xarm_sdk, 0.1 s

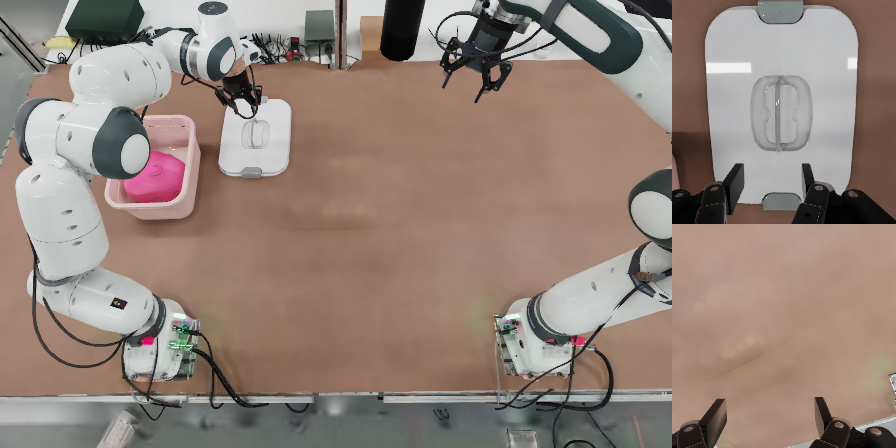R 440 -261 454, -24 21 -95, -46 -88 -8, 73. L 634 310 168, -1 0 -100, 1 -100 0, 49. Camera -201 23 1144, 41 0 -91, 0 -100 0
right.set_servo_cartesian([439.6, -261.4, 454.3, -175.3, 17.7, -26.2])
right.set_gripper_position(725)
left.set_servo_cartesian([633.7, 310.4, 168.2, 180.0, 0.6, 0.7])
left.set_gripper_position(488)

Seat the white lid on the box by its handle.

right.set_servo_cartesian([439.7, -261.3, 454.1, -175.2, 17.7, -26.2])
right.set_gripper_position(722)
left.set_servo_cartesian([652.4, 310.4, 122.2, 179.7, 0.0, 0.7])
left.set_gripper_position(491)
